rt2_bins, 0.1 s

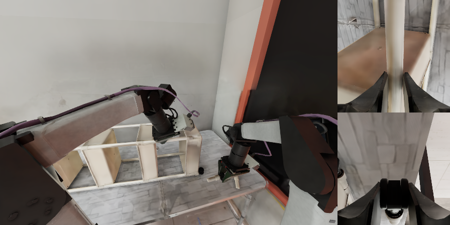R 282 -198 77, -2 9 -100, -96 -29 -1, 26. L 307 72 262, 43 -26 -86, -90 -18 -40, 15. Camera -83 10 557, 92 8 -39, 7 -100 -3

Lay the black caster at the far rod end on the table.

0 128 128 118 127 128 128 255 128 128 128 128 128 128 255
